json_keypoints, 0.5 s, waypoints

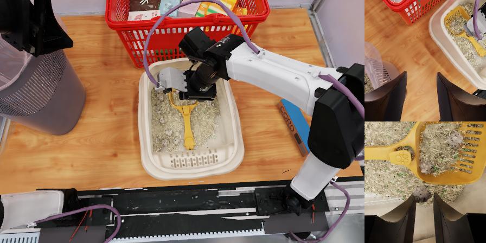R 308 -65 88, 12 30 -94, 99 2 14, 20. L 294 219 380, 59 -50 -63, -64 -77 1, 42. Camera -34 5 717, 38 -2 -92, -5 -100 0
{"right": {"points": [293.2, -101.3, 201.6, 288.4, -65.4, 85.4, 327.9, -64.6, 90.9]}, "left": {"points": [222.7, 278.2, 455.9, 274.4, 194.9, 380.1, 313.6, 242.5, 379.7]}}

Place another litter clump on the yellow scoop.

{"right": {"points": [309.3, -82.7, 161.6, 339.3, -18.5, 64.2, 358.1, -20.5, 70.7]}, "left": {"points": [222.6, 278.2, 455.8, 274.3, 194.9, 380.0, 313.5, 242.5, 379.5]}}
